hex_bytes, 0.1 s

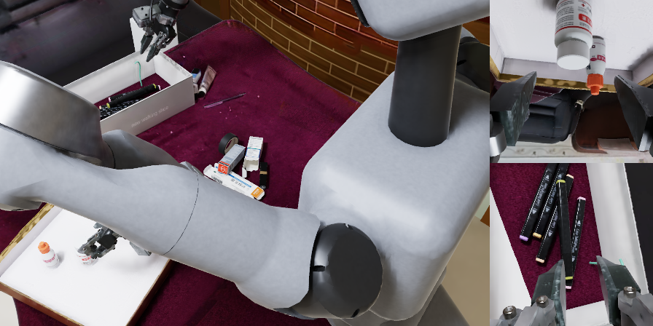R -254 746 1061, -49 87 1, -60 -34 72, 27. L -302 805 540, -66 72 21, -31 -1 -95, 60. Camera 899, 0 74 68, 100 0 0

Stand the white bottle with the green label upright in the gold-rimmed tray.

800800800800800800B0F80780480A800800800511
